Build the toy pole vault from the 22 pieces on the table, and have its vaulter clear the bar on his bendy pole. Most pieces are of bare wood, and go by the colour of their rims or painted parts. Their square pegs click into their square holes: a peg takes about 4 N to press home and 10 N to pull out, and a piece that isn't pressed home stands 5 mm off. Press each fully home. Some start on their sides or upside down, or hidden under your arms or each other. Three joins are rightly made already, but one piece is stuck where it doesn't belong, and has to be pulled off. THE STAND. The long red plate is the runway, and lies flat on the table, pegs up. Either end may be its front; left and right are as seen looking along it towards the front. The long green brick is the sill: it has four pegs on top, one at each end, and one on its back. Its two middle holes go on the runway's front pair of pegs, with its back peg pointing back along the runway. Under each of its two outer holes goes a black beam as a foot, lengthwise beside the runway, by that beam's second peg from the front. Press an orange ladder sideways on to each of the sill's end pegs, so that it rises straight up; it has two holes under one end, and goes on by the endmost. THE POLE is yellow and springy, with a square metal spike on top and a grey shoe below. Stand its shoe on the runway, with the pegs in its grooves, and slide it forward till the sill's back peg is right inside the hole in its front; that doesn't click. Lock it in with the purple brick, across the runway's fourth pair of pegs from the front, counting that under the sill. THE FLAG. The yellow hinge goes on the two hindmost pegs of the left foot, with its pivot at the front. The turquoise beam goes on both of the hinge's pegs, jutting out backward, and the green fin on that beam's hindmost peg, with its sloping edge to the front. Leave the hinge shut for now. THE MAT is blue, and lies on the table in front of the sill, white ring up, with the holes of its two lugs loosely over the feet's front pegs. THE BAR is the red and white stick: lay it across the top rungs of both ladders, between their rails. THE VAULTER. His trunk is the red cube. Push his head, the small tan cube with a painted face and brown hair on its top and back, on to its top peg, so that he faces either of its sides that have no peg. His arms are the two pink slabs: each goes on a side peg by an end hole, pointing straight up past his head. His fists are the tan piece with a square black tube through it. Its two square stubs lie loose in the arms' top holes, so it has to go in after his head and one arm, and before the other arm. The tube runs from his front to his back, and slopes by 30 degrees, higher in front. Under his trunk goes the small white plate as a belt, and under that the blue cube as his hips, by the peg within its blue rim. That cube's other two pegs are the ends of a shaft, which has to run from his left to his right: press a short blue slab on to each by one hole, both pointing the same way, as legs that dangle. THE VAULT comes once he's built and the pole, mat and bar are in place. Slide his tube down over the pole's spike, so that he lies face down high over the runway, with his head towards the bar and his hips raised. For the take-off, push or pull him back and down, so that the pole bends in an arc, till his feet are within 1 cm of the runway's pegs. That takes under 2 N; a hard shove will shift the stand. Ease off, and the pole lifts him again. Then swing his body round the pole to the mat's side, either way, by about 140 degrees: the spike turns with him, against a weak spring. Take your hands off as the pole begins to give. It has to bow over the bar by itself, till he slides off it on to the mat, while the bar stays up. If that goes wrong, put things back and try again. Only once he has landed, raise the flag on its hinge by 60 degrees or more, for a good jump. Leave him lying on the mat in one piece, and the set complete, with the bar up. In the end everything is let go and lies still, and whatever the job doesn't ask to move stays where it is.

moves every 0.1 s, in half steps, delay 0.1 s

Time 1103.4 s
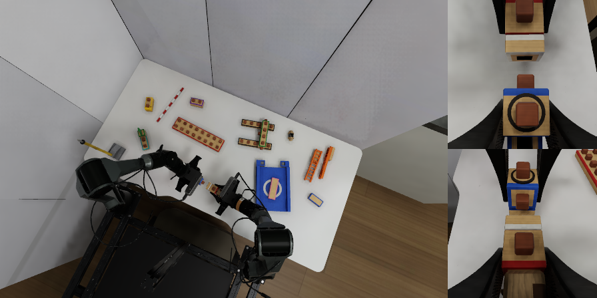C578 R488772264427554543551500586031 L471772274542587473448499415031

L510508499
L510506502
L510504502
L508504501
L508504503
L508504503
L508504503
L508504503
L508504503
L508504503
L508504503
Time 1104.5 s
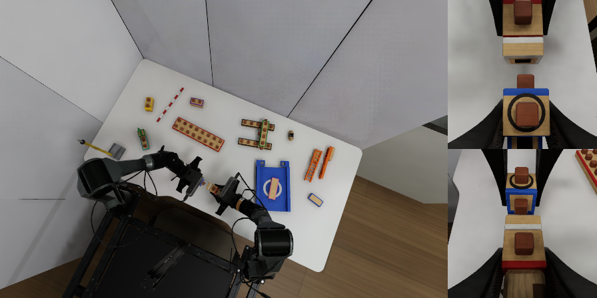C578 R488772264427554543551500586031 L471773274542587473448499415031

L507500502
L507498502
L507498502
L505498503
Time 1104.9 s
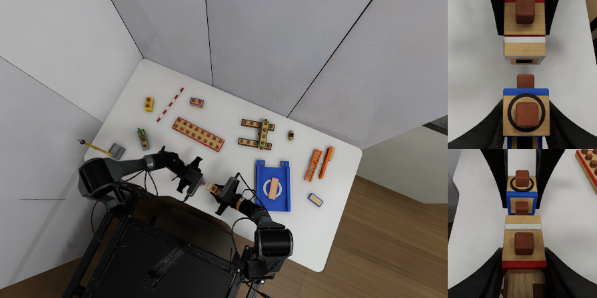C578 R488772264427554543551500586031 L472773274542587474449499414031

L505498503
L504498502
L504498502
L504498502
L504498502
L504498502
L504498502
L504498502
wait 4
L502502499
hold
L502502496499498498490
L503502497
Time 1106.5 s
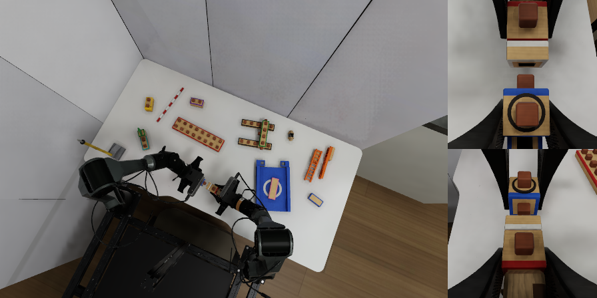C578 R488772264427554543551500586031 L473773274542587474449499414031

L503504497
L500504494
L499504496
L497502497
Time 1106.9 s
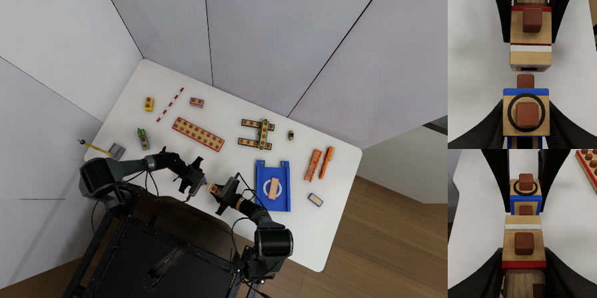C578 R488772264427554543551500586031 L474773274543586474451499413031

hold
L497502497
hold
hold
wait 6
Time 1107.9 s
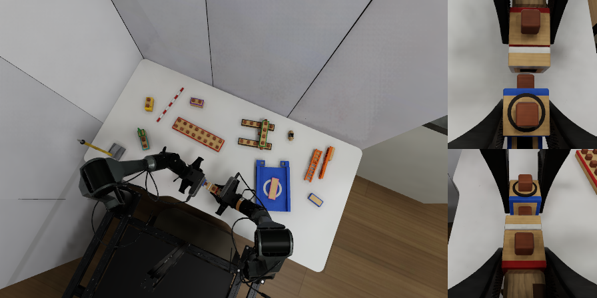C578 R488772264427554543551500586031 L474773273543586474450499413031

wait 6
L500500500500502500490
L502502499
hold
L503502497
hold
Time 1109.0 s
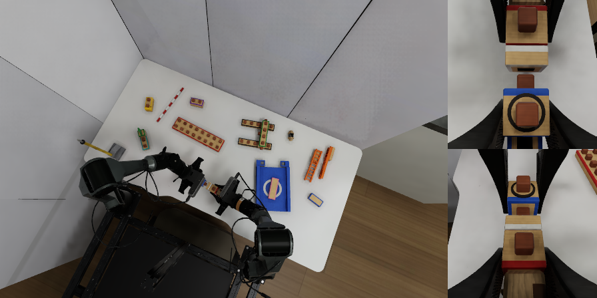C578 R488772264427554543551500586031 L473774273543586474449499414031

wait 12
L503500500
L504500499
L504500499
L506500498
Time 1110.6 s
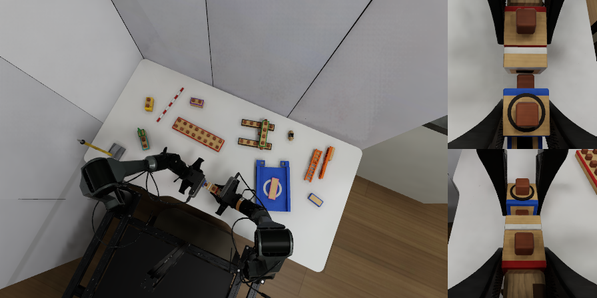C578 R488772264427554543551500586031 L474774273543586473449499414031

L509500498
L510500497
L509498495
L505498496
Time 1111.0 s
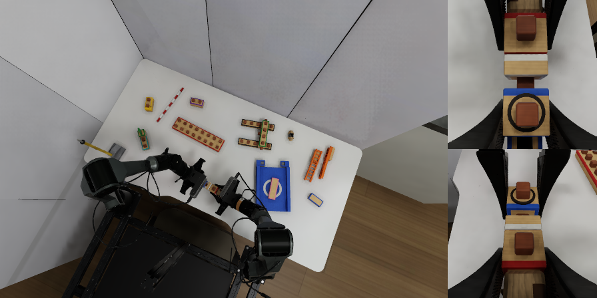C578 R488772264427554543551500586031 L475774272543586473448499414031

hold
hold
hold
R495494504501500502490 L507496496
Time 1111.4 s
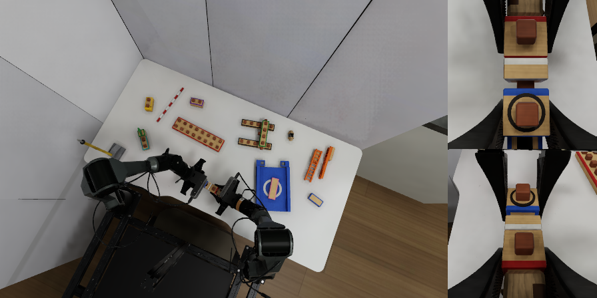C578 R488772264427554543551500586031 L475774272543586473449499414031

R491490505504500505490 L513494491499502498490
R488484508505498506490 L518490487
R484478509507498508490 L523486483498504494490
R484476509508498509490 L518486484498502494490
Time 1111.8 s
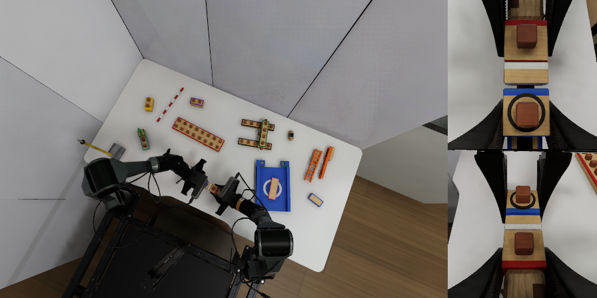C578 R488772264427554543551500586031 L476774271542587473449499414031

R485476510508498509490 L515488487498502494490
R484476509508498509490 L515488487
R484478509508498509490 L515488487
R488482508505498506490 L511490488497502497490
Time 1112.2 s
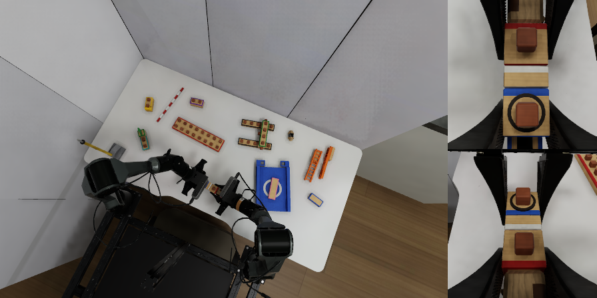C578 R488772265427554543551500586031 L477774271543587474449499414031

R491486505504498505490 L508492491
R494492502503500503490 L505496493499500498490
R495492504 L505496493
R497496503501500502490 L502498496
R500502500500500500490 L497500500500500500490
R502502499
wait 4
L499500498500500500522
L499500498500500500522
L497500500500500500518
L498500501
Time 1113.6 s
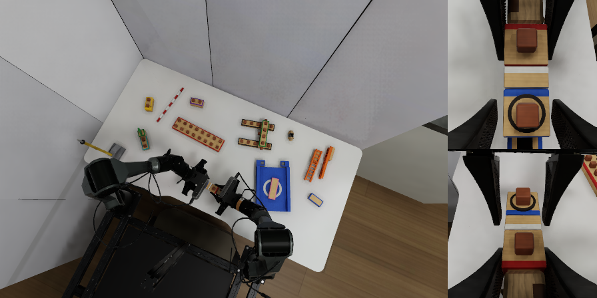C578 R488772265427554543551500586031 L477774271543586474449499414051

hold
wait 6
L487486506
L476470512
L459448520
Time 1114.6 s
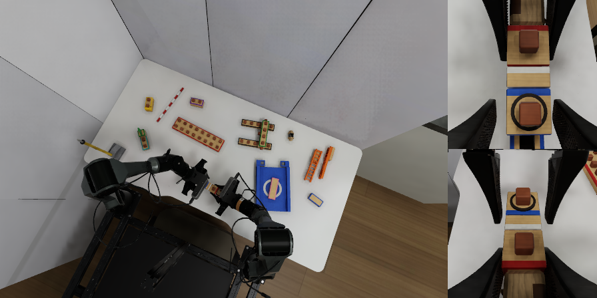C578 R488772264427554543551500586031 L477773272543586474449500414052

L444436524
R505482503500502500490 L435428532500502506500
R511464504500504500490 L435424538498504507500
R548452516500518500490 L458428565505506515500
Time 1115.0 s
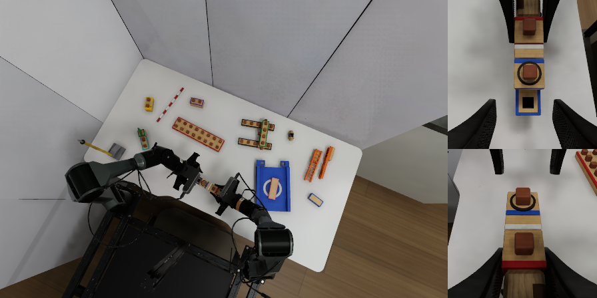C578 R488770265427553543551500586031 L469762277543586474449500414052

R583452526500528497490 L480432591511506519500
R617468531500538494490 L500450613517504525513
R634480530499544493490 L508474623518502530513
R642490521498546494490 L512496624517498533518
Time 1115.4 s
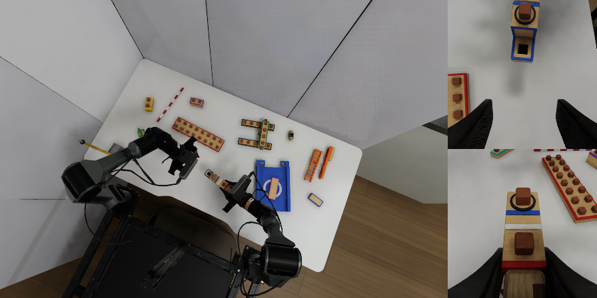C578 R501763269435552555565500576031 L467750293535591479446502416061

R646494514498546494490 L513506626519494531513
R646500501498546494490 L516518626520492533518
R645502494498546494490 L516528626522490531513
R642502481498546494490 L511550617520488533507
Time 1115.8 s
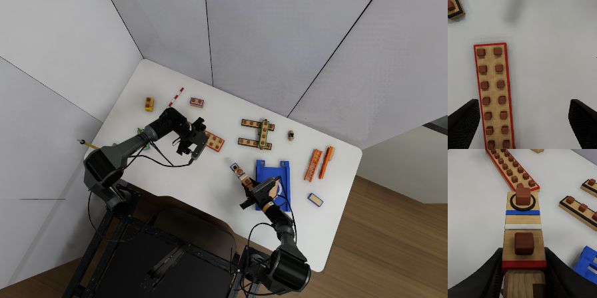C578 R524762272453553570583500556031 L471751314520597491447503416085

R641502474498548494490 L503568608517486533500
R637502463499546496490 L492582570509490529500
R635504455499546496490 L484586537502492524500
R630504443500546497490 L486558515499496514500
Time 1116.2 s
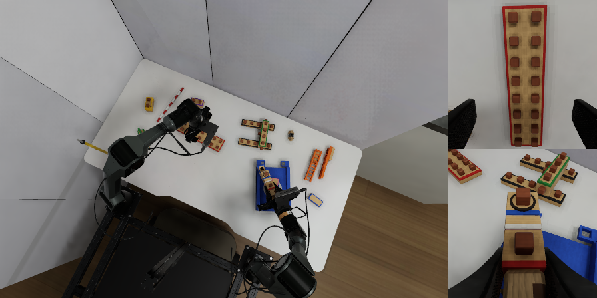C578 R548763268476555580596500529031 L472762328504600500450502413089

R624508436499546496490 L494528511500498506500
R616510424500546497490 L497508508
R610514416499546498490 L498504507
R603516408499546498490 L498504507
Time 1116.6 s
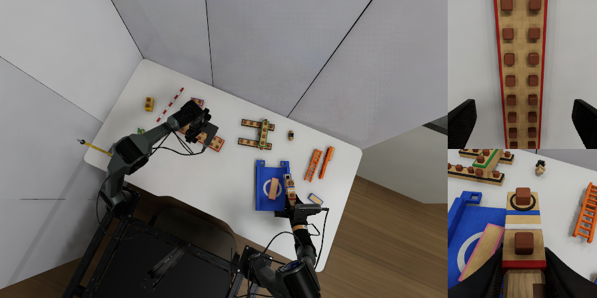C578 R570765257500555583600500500031 L471766329500600498451498413089

R597518401499546498490 L498504507
R587522393499546498490 L500504506
R581522388500546500490 L498504507
R570528385502546499490 L500504506
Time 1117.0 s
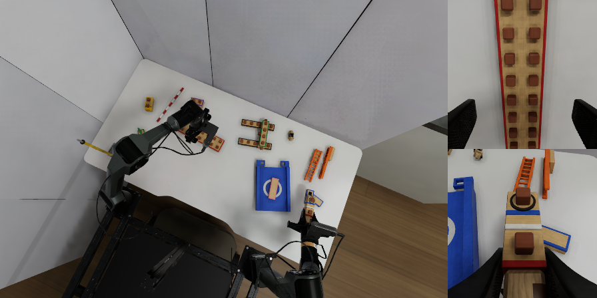C578 R587768241525555580595500470031 L471766329500600498451498413089

R561532381502546499490 L500504506
R546542397500538497490 L500504506
R535550415500532497490 L500504506
R519548449500518497490 L500504506
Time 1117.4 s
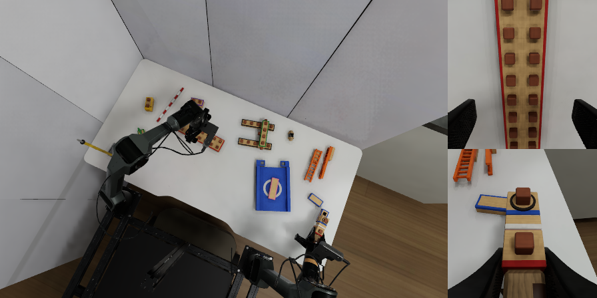C578 R596774223544555571585501447031 L471766329500600498451498413089

R510542475500508497490 L500504506
R506536492 L500502506
R505534496 L501500504
R507520496
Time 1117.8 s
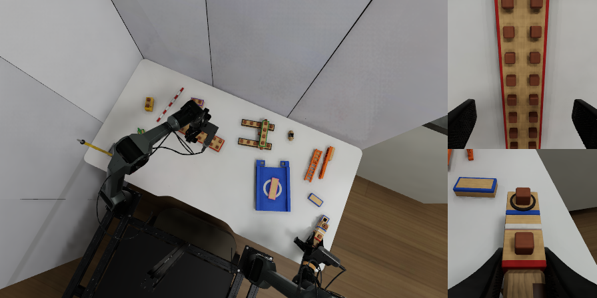C578 R597781219548554569581502442031 L471767329500600498451498413089

R509508495
R508504493
R506504495
R506504495
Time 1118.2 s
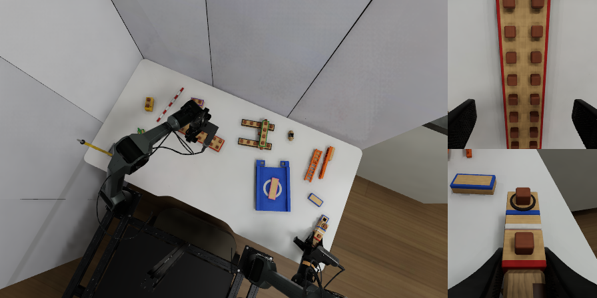C578 R598783219549553569581502442031 L471767330500600499451499413089

R506504495
R505504496
R505504496
R503504495
R502504496
R502504496
R503504497
R503504497
R502504496
R500504497
R500504497
R502504496
R502504496
R500504497
R500504497
R500504497
R500504497
R500504497
R500504497
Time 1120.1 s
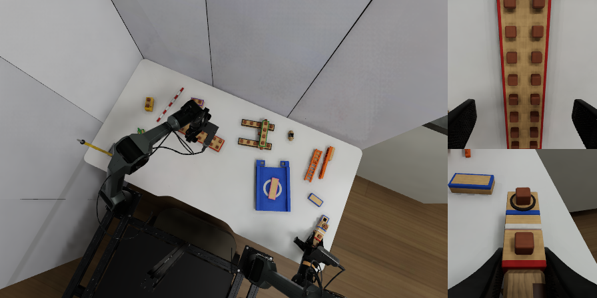C578 R598783219549553569581501442031 L471767330500600499451499413089

R500504497
R502502499498500501515
R502502499498500501515
R499502498498500501512
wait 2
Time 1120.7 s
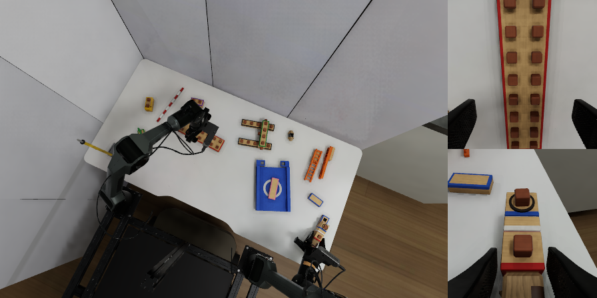C578 R599783218549553569581500442045 L471767330500600499451499413089

hold
hold
hold
hold
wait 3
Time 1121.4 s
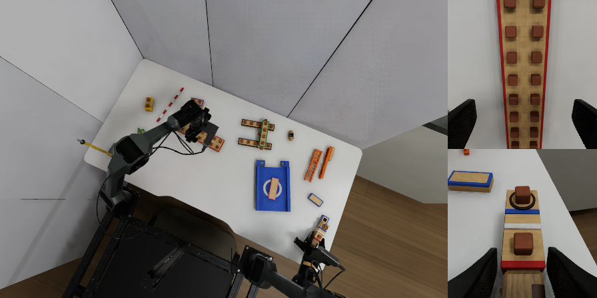C578 R598783218549554569581500442045 L471767330500600499451499413089

L497526500
L498554501501498502500
L496572498
L493574495498496504500
L492556494
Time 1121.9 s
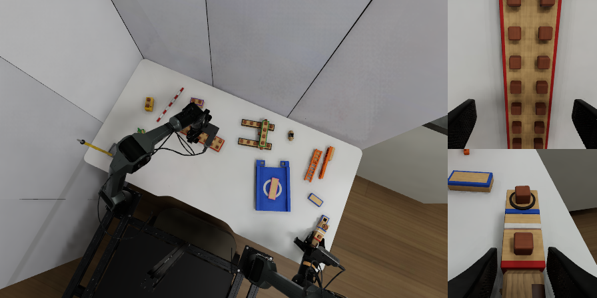C578 R598783218549554569581500442045 L471774330500600500452500412089

L493544495
L493538495
L493536495
L492532494
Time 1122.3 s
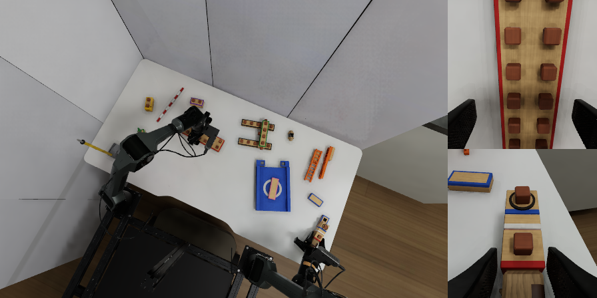C578 R599783218549554569581500442045 L471781330500600500453500412089

L492524494
L492522494
L493522492
L492524494
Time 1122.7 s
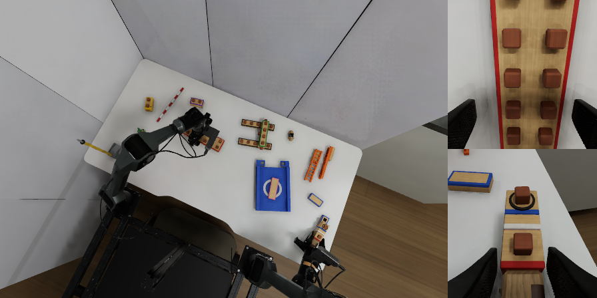C578 R599783218549554569581500442045 L472784331500600500453500412089

L492524494
L492520494
L492516494
L491510492
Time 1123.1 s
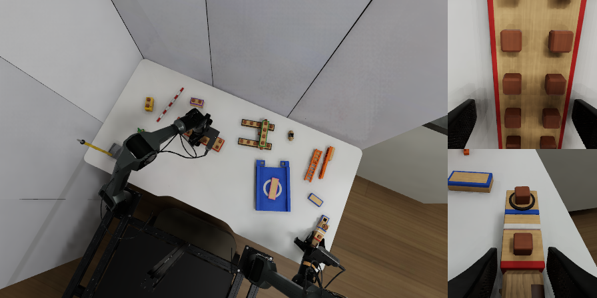C578 R599783218549554569581500442045 L472786331500600500453500412089

L491508492497500503460
L491508492497500503460
L491506492497500503460
L491506492497500503460
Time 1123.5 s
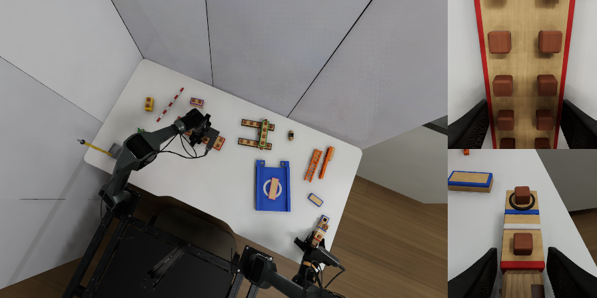C578 R599783218549554569581500442045 L472787331500600500453500412063

L491506492497500503460
L491506492497500503460
L492506494
L492506494
L492506494
L493506495
L492506494
L492506494
L492506494
L492506494
L492506494
R490490485 L495488497
R480480470 L497468500500500500490
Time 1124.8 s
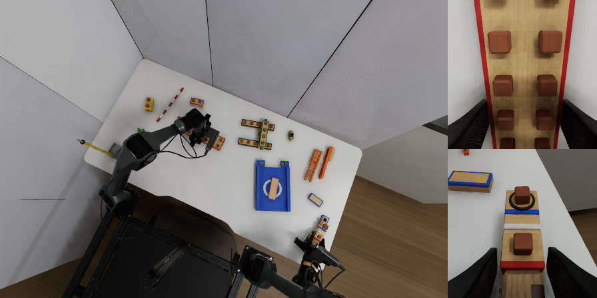C578 R599783218549554568581500442045 L472787331500600500453500412063

R468470456 L499448496500496500490
R455466454 L502428490500492500490
R458466449498504504500 L518414472500466497490
R466468445497508505500 L535408454503444495490
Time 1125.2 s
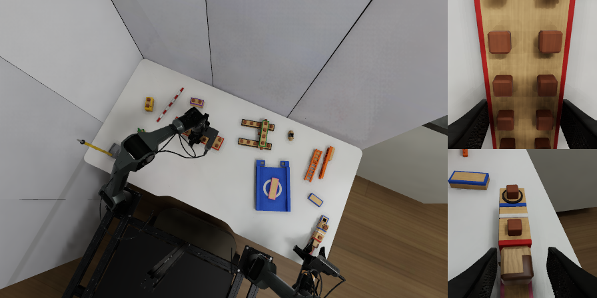C578 R596777210551553567580497441045 L470782329498600498457498410063

R503482426477518504500 L547422435503426495490
R535494412457524502500 L552438426503418495490
R571488410438528495500 L547458423502414496490
R597474414428528490500 L541470419500412497490
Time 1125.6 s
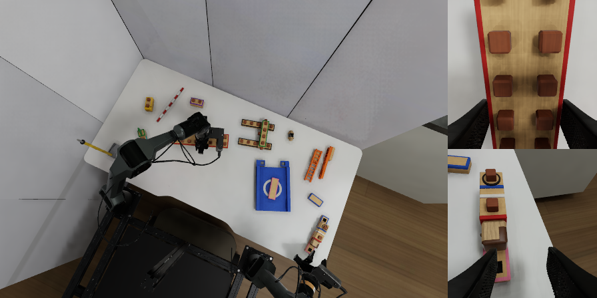C578 R597774198556563553575487435045 L477773319500600500496500400063

R605442444434528485500 L536480419497412497490
R603420469442528481500 L533484419499412496490
R583402508459528480500 L533490419499412496490
R566394533472528479500 L534496420500414494490
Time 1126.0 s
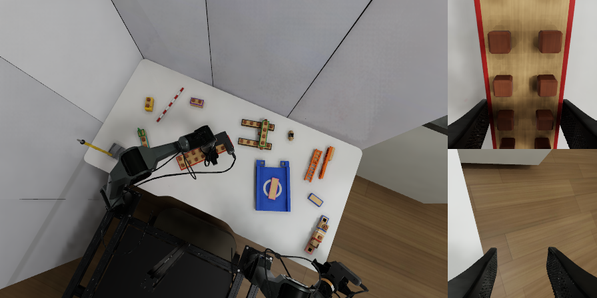C578 R614765190568571519564455438045 L483772305499600498545499411063

R534398561488524486500 L537508421500414494490
R510404579499520493500 L537516421502414493490
R480420594510514502500 L532536436502428493490
R460434601518510508500 L528554450500442494490
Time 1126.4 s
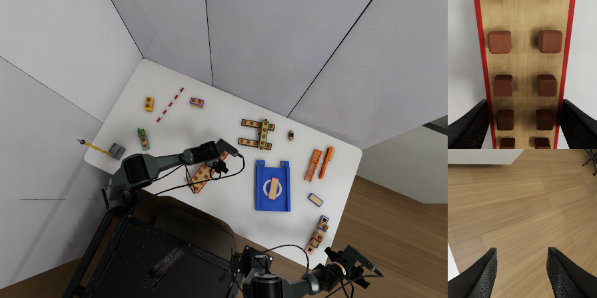C578 R620748201575566505553444436045 L488775291500600499582499443063

R437454604521502519500 L519554473502468496490
R421464605522496523500 L512546487502484496490
R409474600521488527500 L512532495
R402480598520486530500 L511528498
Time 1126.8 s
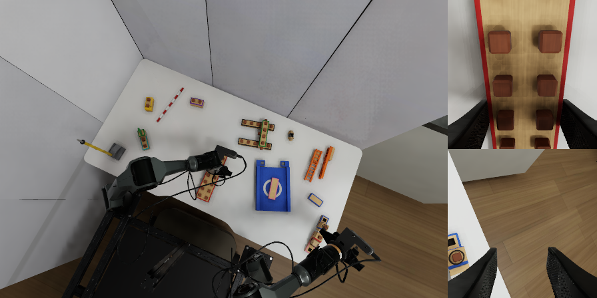C578 R610739219569571512556457429045 L490785287500600499592499460063

R394484591519480531500 L511516498
R387486587519478534500 L511504498
R381486579516474534500 L509504498
R375486573514472535500 L509504498
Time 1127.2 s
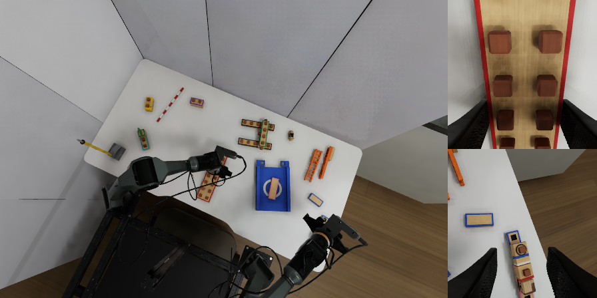C578 R592736235554580528569477432045 L490787287501600499592499461063

R370484564514470535500 L509504498
R370482557513468536500 L509504498
R412486536508476525500 L509504498
R455490518503486513500 L509504498
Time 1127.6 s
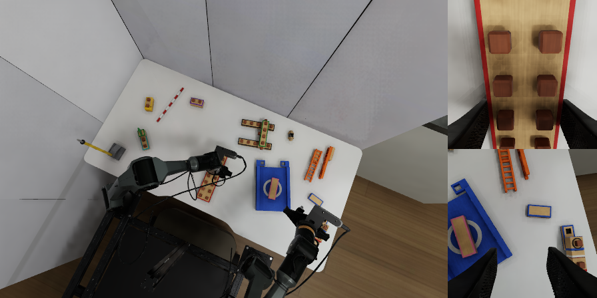C578 R571733245532585541582497443045 L490787287501600499592499461063

R485494507501494504500 L509504498
R495496504 L509504498
R498496504 L509504498
R500496503 L509504498
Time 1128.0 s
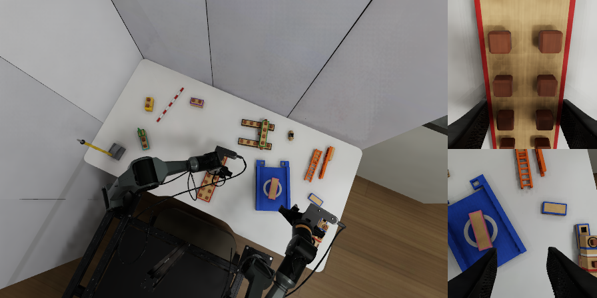C578 R568733246527586543584500446045 L490787287501600500592499461063

R500496503 L507504499
R500496503 L507504499
R498496504 L507504499
R498496504 L507504499
R500496503 L507504499
R500496503 L507504499
R500496503 L507504499
R498496504 L507504499
R500496503 L507504499
R500496503 L507504499
R500496503 L507504499
R498496504 L507504499
R500496503 L507504499
R500496503 L507504499
R500496503 L507504499
R498496504 L507504499
R500496503 L507504499
R500496503 L507504499
R500496503 L507504499
R500496503 L504498499
R500496503 L500494500
R500496503 L500496500499502498515
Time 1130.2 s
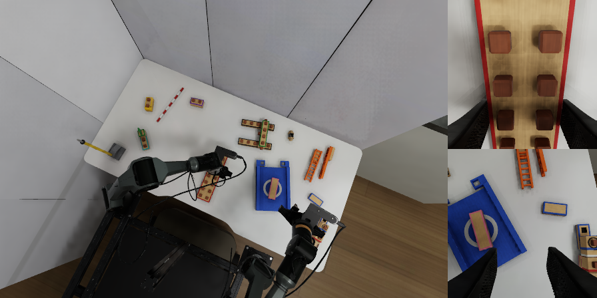C578 R568733246527586543584500446045 L490787287501600500592499460063

R500496503 L500496500499502498515
R500496503 L500496500500502500512
R498496504 L494494500
R498496504 L492494499
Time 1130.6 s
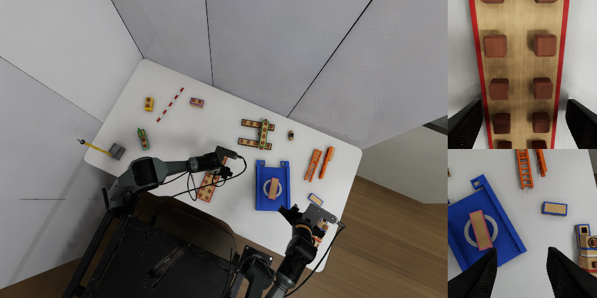C578 R568733246527586543584500446045 L491787287503600500592497460077

R500496503 L493494498
R500496503 L493494498
R500496503 L493494498
R500496503 L493494498
R500496503 L493494498
R500496503 L493494498
R500496503 L493494498
R498496504 L493494498
R498496504 L493494498
R500496503 L493494498
R500496503 L496494498
R500496503 L497494500
R500496503 L498494501
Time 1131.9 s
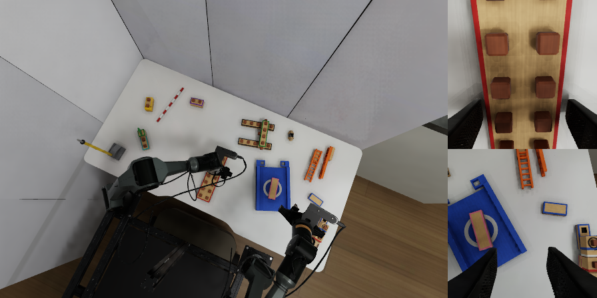C578 R568733246527586543584500446045 L490787287502600500592498460077

R500496503 L500494500
R500496503 L501494502
R500496503 L501494502
R500496503 L501494502
R498496504 L501494502
R498496504 L501494502
R500496503 L501494502
R500496503 L501494502
